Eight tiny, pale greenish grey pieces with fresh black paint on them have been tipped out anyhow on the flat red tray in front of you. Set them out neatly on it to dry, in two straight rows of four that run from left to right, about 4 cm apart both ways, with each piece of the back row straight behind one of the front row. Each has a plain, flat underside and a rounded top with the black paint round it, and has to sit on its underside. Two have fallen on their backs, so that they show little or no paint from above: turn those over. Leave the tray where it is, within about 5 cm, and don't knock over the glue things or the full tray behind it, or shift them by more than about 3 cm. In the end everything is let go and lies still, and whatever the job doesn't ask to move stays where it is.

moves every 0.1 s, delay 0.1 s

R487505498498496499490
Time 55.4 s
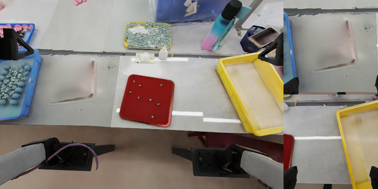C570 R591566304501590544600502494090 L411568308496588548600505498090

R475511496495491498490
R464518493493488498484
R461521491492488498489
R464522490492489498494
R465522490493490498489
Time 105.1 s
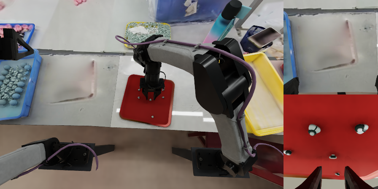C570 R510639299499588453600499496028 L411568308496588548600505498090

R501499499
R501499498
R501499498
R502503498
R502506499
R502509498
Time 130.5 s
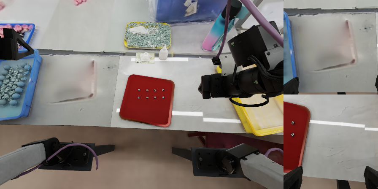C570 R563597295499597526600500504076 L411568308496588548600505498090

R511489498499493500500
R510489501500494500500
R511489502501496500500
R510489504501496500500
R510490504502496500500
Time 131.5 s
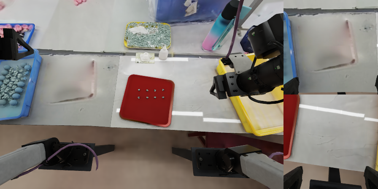C570 R569596293499599515600500510076 L411568308496588548600505498090

R502490506505499501500
R502491506505499501500
R502491507506499500500
R501492506505499500500
R501494504504499500500
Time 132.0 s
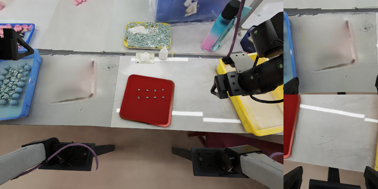C570 R570595293498599516599500511076 L411568308496588548600505498090

R501495503504500500500
R501497502
R500498502
R500500502
R500501502
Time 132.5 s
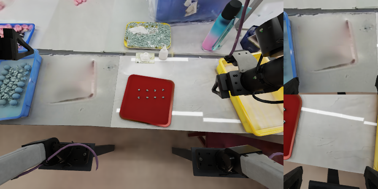C570 R570593293498598519599500511076 L411568308496588548600505498090

hold
hold
hold
hold
hold
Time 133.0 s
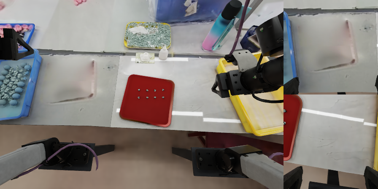C570 R570593294498598520599500511076 L411568308496588548600505498090

hold
hold
hold
hold
hold
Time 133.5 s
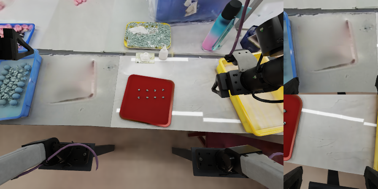C570 R570593294498598520599500511076 L411568308496588548600505498090

hold
hold
hold
hold
hold
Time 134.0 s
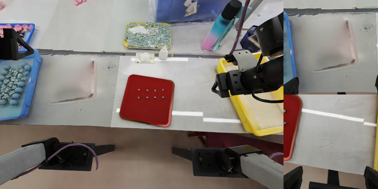C570 R570593294498598520599500511076 L411568308496588548600505498090

done
